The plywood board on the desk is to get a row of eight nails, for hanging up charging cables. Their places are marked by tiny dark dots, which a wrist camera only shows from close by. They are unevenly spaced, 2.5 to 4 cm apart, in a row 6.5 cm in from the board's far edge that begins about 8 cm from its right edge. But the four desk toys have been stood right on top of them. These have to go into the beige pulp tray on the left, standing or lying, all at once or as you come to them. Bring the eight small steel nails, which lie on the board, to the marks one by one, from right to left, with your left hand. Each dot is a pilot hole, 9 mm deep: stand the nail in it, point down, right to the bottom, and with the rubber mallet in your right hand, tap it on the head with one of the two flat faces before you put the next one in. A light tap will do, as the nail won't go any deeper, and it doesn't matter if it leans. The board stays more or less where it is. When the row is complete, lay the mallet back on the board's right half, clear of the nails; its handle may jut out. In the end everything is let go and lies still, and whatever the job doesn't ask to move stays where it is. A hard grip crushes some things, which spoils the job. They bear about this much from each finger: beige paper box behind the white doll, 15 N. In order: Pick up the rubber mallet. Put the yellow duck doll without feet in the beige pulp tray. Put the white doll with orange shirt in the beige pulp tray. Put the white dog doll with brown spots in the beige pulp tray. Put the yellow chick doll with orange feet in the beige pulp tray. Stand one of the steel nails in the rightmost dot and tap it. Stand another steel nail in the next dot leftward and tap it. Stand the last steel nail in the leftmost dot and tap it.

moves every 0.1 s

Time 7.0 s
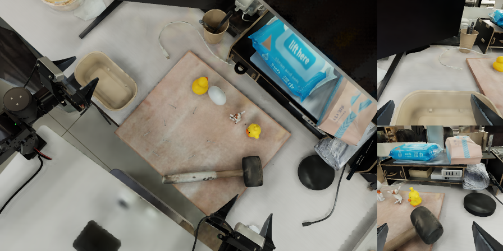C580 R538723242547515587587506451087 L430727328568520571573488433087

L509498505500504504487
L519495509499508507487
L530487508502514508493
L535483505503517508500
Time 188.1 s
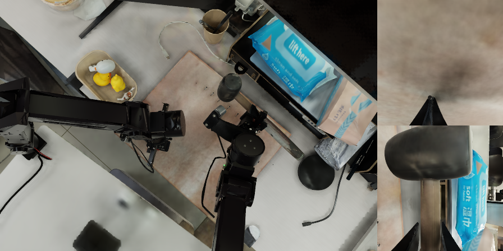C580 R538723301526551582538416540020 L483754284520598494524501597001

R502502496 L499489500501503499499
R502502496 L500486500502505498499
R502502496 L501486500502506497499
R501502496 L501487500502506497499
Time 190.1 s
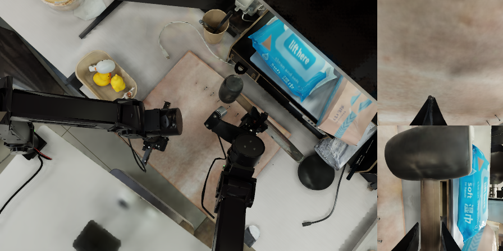C580 R538723300528552581539417540020 L483746284524597495536495593001

L501490508509510501499
L501490510513514501499
L501493511514515502499
L501495513515516502499
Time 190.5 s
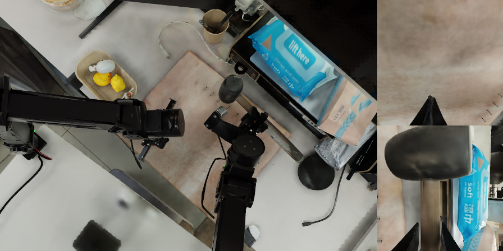C580 R538723300528552581539417540020 L484742287523597506551482584001

L502497514516516501499
L501499515516516502499
L503498515515516502499
L503498515515516501499
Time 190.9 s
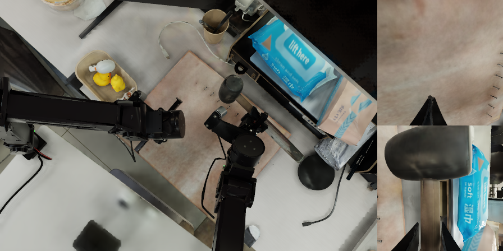C580 R538723300528552581539417540020 L484741293524595519567469568001

L504498515516516501499
L504499516516516501499
L504498516516516501499
L505498516516516501499
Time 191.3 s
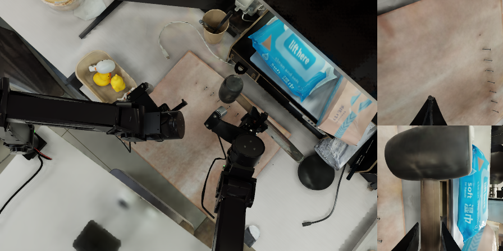C580 R538723300528552581539417540020 L485741298527591532579460546001

L505498517516516500499
L505499518517516500499
L505498517517516500499
L506498517517516500499
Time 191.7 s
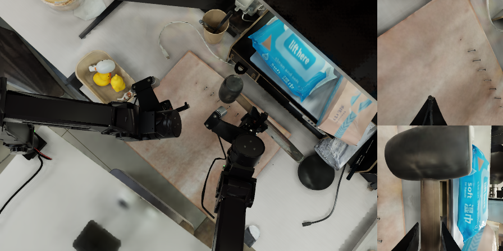C580 R538723300528552581539417540020 L486741303534584542587455520001

L506498517516516500499
L506498517516516500499
L507498517517515500499
L507498517517515500499
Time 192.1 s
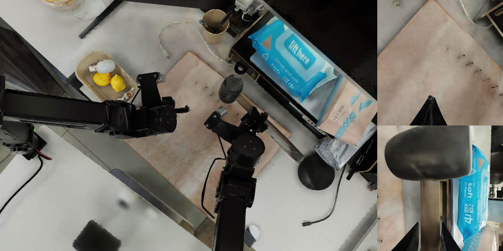C580 R538723300528552581539417540020 L487741308541578548589455497001

L507498517517516500499
L507498516517516500499
L507498516517516500499
L507498515517516499499
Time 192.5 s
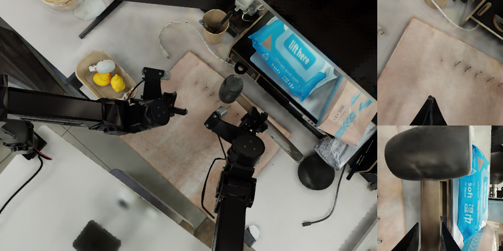C580 R538723300528552581539417540020 L488743315551568553586461468001

L507498515517516499499
L509498513516517499499
L509498513516517499499
L508501512516517499499
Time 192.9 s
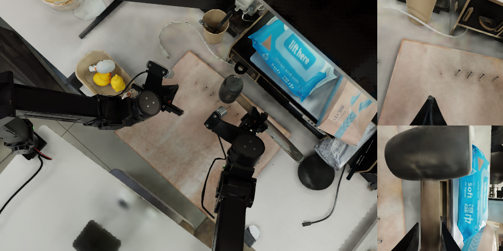C580 R538723300528552581539417540020 L490743321561558554578470444001

L508502511516517500499
L509502510516517500499
L509502510516517499499
L508502508516517499500
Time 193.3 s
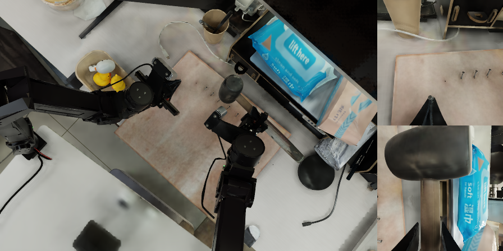C580 R538723300528552581539417540020 L491746325571549551565484425001

L508501507516517499499
L509502505514515499499
L508504503512513499499
L507504501509511498499
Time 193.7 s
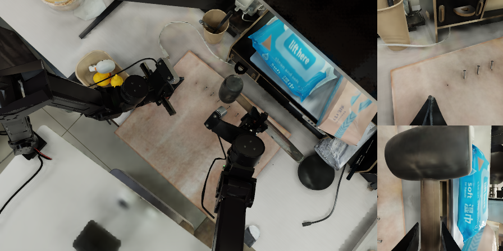C580 R538723300528552581539417540020 L493748327577544546552496415001

L507502499506506498500
L507500496503503498499
L508500494
L508500495
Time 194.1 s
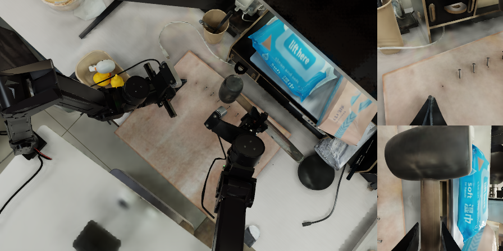C580 R538723300528552581539417540020 L495750326580542543547500412001

L505500497
L503498500
L502497501
L502498500
L501498500
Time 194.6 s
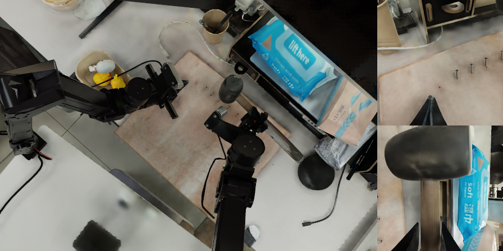C580 R538723300528552581539417540020 L496750326580542543547501412001

L501498500
L501498500
hold
hold
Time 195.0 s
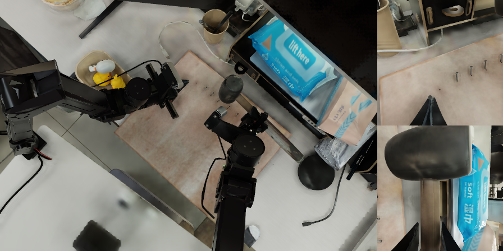C580 R538723300528552581539417540020 L497749326581540543547500412001

hold
L506500501
L511500501
L512500501
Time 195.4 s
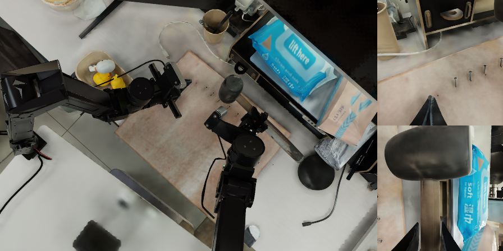C580 R538723300528552581539417540020 L499749326581539543547500412001

L509501501
L507501501
L504501501
L505501501
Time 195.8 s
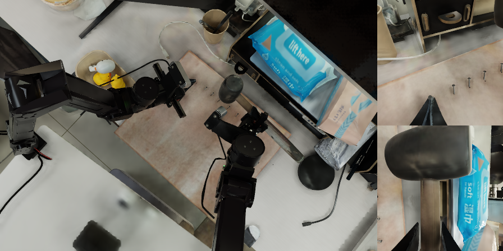C580 R538723300528552581539417540020 L502749327581540543547500412001

L506501501
L504503500
L501505500
L500504500
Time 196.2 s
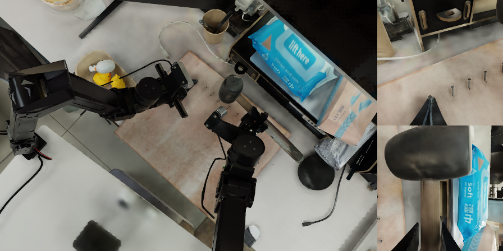C580 R538723300528552581539417540020 L503751327581541543547500412001

hold
hold
hold
L500502500
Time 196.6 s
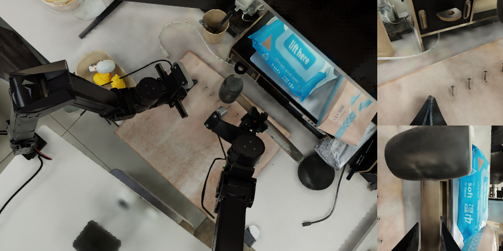C580 R538723300528552581539417540020 L503751327581540543547500412001

L500505500
L500507500
L500504500
hold
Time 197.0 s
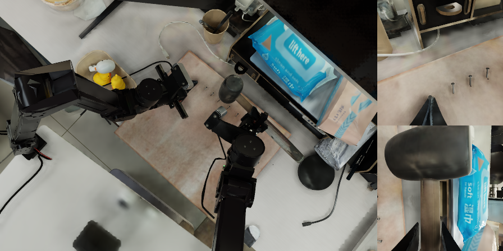C580 R538723300528552581539417540020 L503753327581540543547500412001

hold
hold
hold
L500502500
L500503501
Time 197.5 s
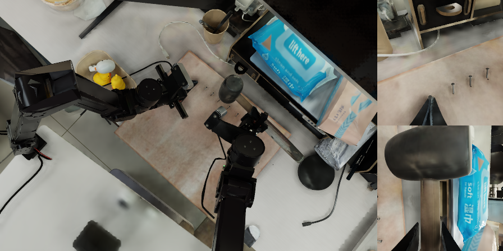C580 R538723300528552581539417540020 L503753327581540543547500412001

L500503500500500500514
L500501500500500499513
L500500501500500500508
hold
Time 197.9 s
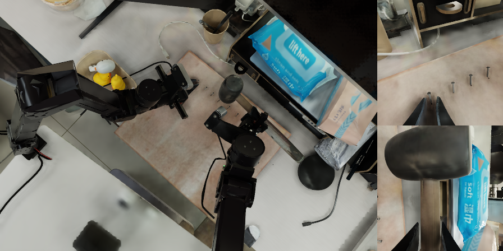C580 R538723300528552581539417540020 L503753327581540543547500412012

L490494495
L481487490
R490504511500498500490 L474484485
R480507522500496501490 L470487484
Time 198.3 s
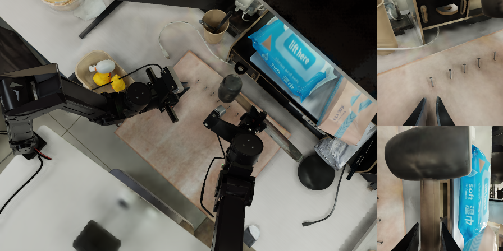C580 R536725302527553581538417541020 L495750322581541543547500412012

R478507524500495501490 L475491487
R480507525502495500490 L482488490
R481508526502495500490 L485487492
R483508524502495500490 L486489493
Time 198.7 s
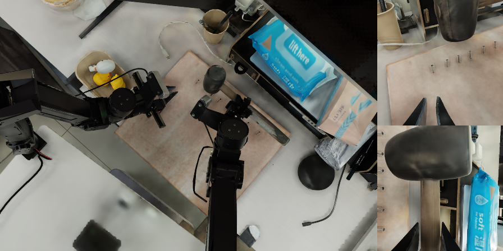C580 R528729310521553582536418545020 L488745318581540543547500412012

R484506520502496500490 L489493494
R489505517502497500490 L494497496
R492506514502498500490 L497500499
R493506511502498500490 L498502500
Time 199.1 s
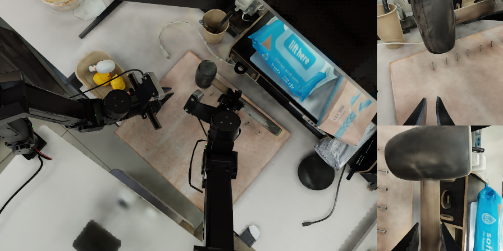C580 R524733315518553583534418546020 L486743317581540543547500412012

R494504509
R495502509502498500490
R495501509
R495502508
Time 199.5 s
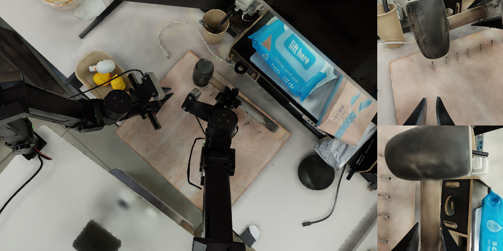C580 R523735316517553583534418546020 L485744317581540543547500412012

R494503508501498500490
R496502507
R497500506
R498498504
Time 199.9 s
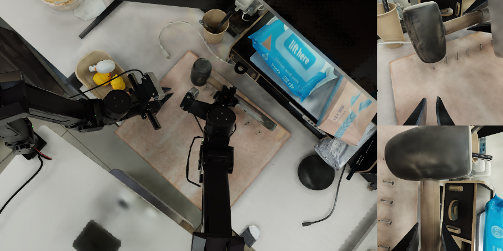C580 R521737318516553583533418546020 L485744317581540543547500412012

R498497504
R498497504
R498498503
R499498503
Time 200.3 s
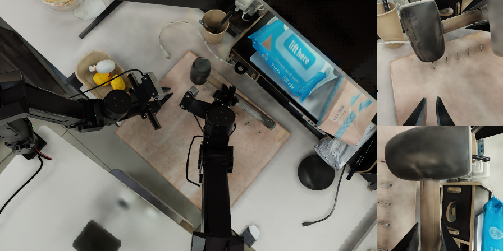C580 R521736318515552584533417546020 L485744317581540543547500412012

hold
hold
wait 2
R499512499
R498521499
